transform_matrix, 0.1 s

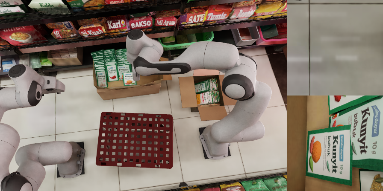R 414 -4 279, -17 7 -98, 99 -1 -17, 50. L 323 477 293, -4 0 -100, 1 -100 0, 78. Camera -33 -3 1273, 28 -3 -96, -12 -99 0
right matrix: 0.024 0.986 -0.166 0.414 0.998 -0.013 0.067 -0.004 0.064 -0.167 -0.984 0.279; gripper: 0.050
left matrix: 0.999 0.013 -0.041 0.323 0.013 -1.000 0.002 0.477 -0.041 -0.003 -0.999 0.293; gripper: 0.078

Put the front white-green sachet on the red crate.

right matrix: 0.044 0.985 -0.166 0.411 0.997 -0.032 0.074 0.001 0.068 -0.169 -0.983 0.249
